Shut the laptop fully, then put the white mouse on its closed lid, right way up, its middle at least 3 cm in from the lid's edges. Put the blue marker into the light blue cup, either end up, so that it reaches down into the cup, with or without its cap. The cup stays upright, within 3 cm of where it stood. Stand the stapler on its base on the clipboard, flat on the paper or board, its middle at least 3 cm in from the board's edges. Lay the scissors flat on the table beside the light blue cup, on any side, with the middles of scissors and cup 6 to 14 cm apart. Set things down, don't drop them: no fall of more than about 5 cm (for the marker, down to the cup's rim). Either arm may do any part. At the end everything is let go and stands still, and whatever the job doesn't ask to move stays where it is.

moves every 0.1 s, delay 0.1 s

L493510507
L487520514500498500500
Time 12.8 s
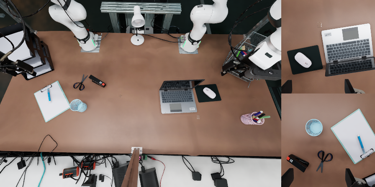C572 R360622313498600500400498500089e364569430 L616630316501600500401501511088e625566435

L475538527500496500500
L465551539499495500500
L459558550499494501500
L457560557498494501500
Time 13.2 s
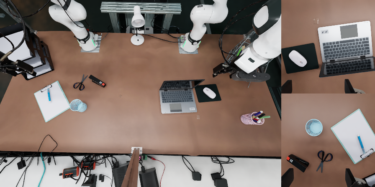C572 R360622313498600500400498500089e364569430 L610641320501600502400501508088e625566437

L458559559498493501500
L459558559497493501500
L462559556497492502500
L463560553498493502500
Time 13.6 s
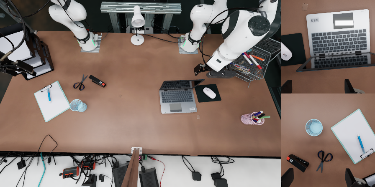C572 R360622313498600500400498500089e364569430 L597660334502600502400502503088e624564446

L473558543498494502500
L481554532498495502500
L490551519498496502500
L495549509498497502500
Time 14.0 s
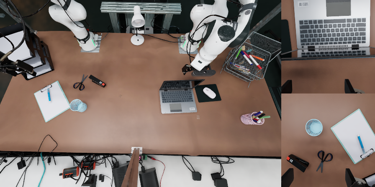C572 R360622313498600500400498500089e364569430 L589678345501600501400501499088e623564448

L496539494
L496530483
L496517471
L498508462
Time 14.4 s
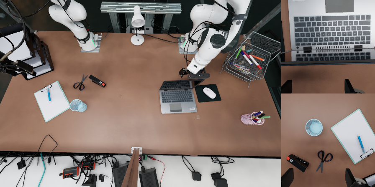C572 R360622313498600500400498500089e364569430 L588690345500600500400500498088e622565443

L500505450
L502506442
L503516434
L505524427
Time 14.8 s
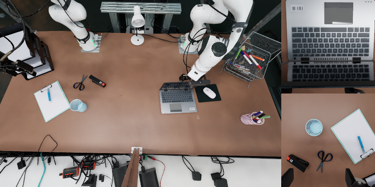C572 R360622313498600500400498500089e364569430 L587692334498600499400498495088e620567433

L505536425
L505545426
L505555432501502498500
L504561437500502498500
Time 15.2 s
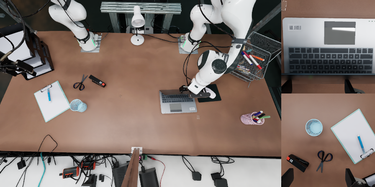C572 R360622313498600500400498500089e364569430 L588700316498600500400498494088e618574416

L504564446499503498500
L504565454499503498500
L503555466499503498500
L503544474499503499500
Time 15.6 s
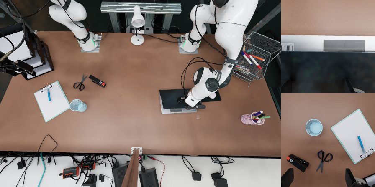C572 R360622313498600500400498500089e364569430 L588719303499600501400499494088e616587399

L503530482499503499500
L503520487498503498500
L503512490498503498500
L504509492498503498500
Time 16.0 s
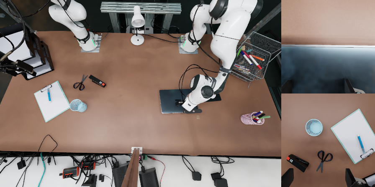C572 R360622313498600500400498500089e364569430 L588730300498600502400498494088e615594392

L504508493498503498500
L504510493498503498500
L504511493499503498500
L504512493499503498500
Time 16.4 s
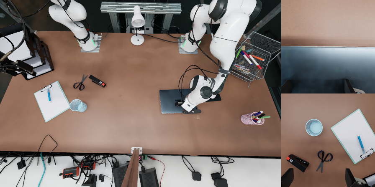C572 R360622313498600500400498500089e364569430 L588732299498600501400498494088e615596391

L504509493499503498500
L504507494498503498500
L504507495499503498500
L504507495499503498500
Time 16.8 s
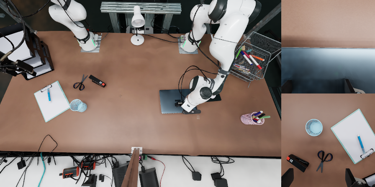C572 R360622313498600500400498500089e364569430 L588733299498600501400498494089e615596390

L504507495499503498500
L504507495499503498500
L503507496499502498500
L503507497
L502507498
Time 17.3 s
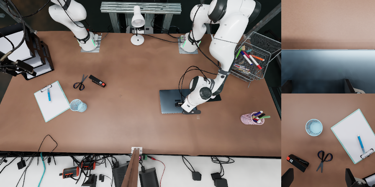C572 R360622313498600500400498500089e364569430 L589733298499600500400499496089e615597390

L501507499
L501507499
L501507499
L503495500
L504483501500499500500
L518474508500494500500
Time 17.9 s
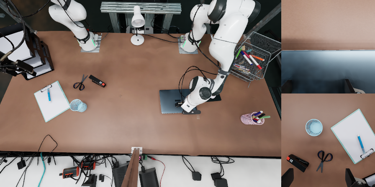C572 R360622313498600500400498500089e364569430 L589733298500600500400500496088e615596390

L531465516500489500500
L549459529500483500500
L560457542501478501500
L567459553501475502500
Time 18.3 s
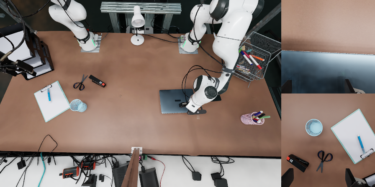C572 R360622313498600500400498500089e364569430 L599729298502600499401502488088e617593393

L567463557501474503500
L566469558500473503500
L564473558499473503500
L562479557499473503500
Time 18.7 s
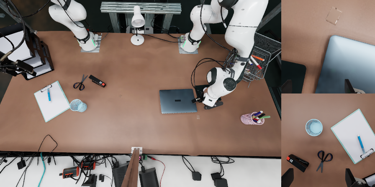C572 R360622313498600500400498500089e364569430 L622722309502600500406502467088e624583402

L561482556499474503500
L557489552499475503500
L553494549499476503500
L536502539499479503500
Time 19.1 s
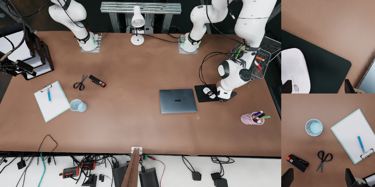C572 R360622313498600500400498500089e364569430 L644720321502600501415502447088e629578409

L520507530499483503500
L503504520498488503500
L494499512498491502500
L491496508499493502500
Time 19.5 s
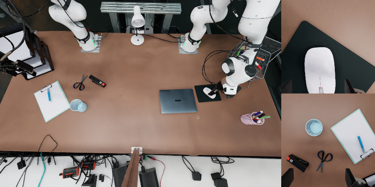C572 R360622313498600500400498500089e364569430 L654723328502600501423502437088e632577411

L491494506499494502500
L491494506499495502500
L491494506499496502500
L492494506499496502500
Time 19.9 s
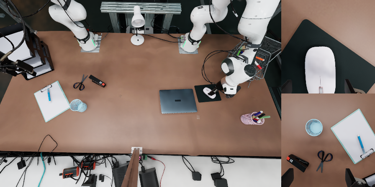C572 R360622313498600500400498500089e364569430 L653724328502600501424502435088e632577411

L493493506499498502500
L495493505
L497494503
L499496502
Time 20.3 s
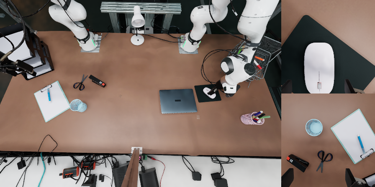C572 R360622313498600500400498500089e364569430 L652723330500600500426500433088e632576412

hold
hold
L501503499
L501503499
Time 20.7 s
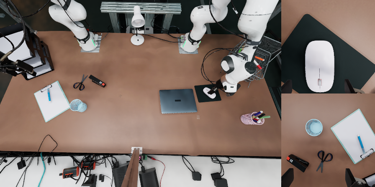C572 R360622313498600500400498500089e364569430 L651722330500600500426500433088e632575414

L501503498
L502502499
L502502499
L502502499
L501502498
L501502498
L501502498
L501502498
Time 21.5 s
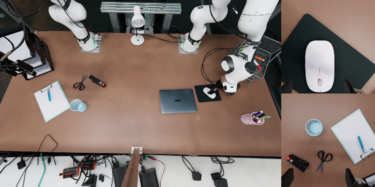C572 R360622313498600500400498500089e364569430 L651722331500600500426500433088e632575414

L501501498
L501501497
L501500497
L504508493
L508517490
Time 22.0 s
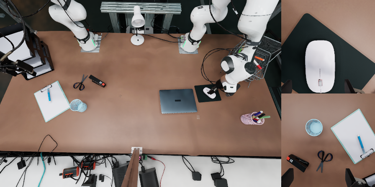C572 R360622313498600500400498500089e364569430 L651722330500600500426500433088e632575413

L509525489
L508530490
L505529493
L502525495
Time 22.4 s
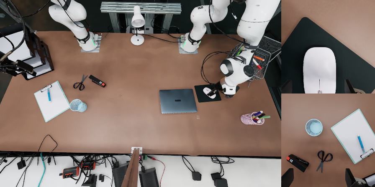C572 R360622313498600500400498500089e364569430 L654728328500600500426500433088e633579408

L501515496
L500507497
L500501498
L500498498
